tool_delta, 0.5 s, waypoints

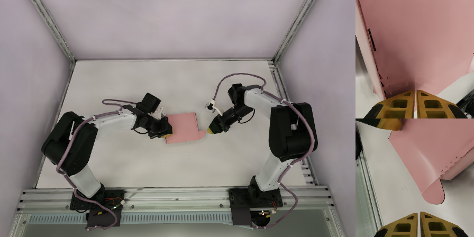R 133 764 371, -70 67 -25, 38 64 67, 0. L -33 800 374, 61 79 1, 79 -61 7, 0. Camera 852, 0 87 49, 100 0 0

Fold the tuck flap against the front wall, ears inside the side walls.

R503503509490506444500 L508504500496501502500
